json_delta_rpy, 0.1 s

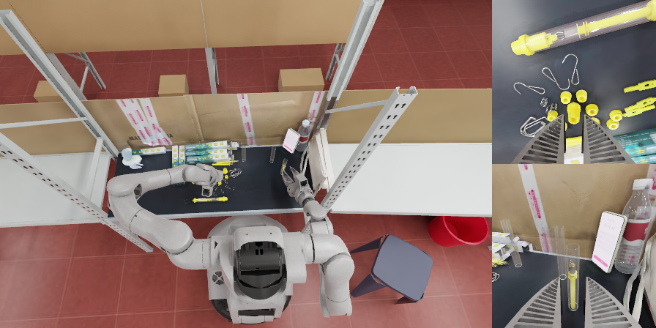R 485 -201 103, 87 23 -42, 26 -97 0, 33. L 495 159 49, 41 -11 -91, 26 97 0, 25. Camera -173 45 1453, 46 -2 -89, -5 -100 0

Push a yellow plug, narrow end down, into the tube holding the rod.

{"right": {"grip": 0.29}, "left": {"position": {"x": 1.7, "y": -0.1, "z": -3.8}, "grip": 0.22}}
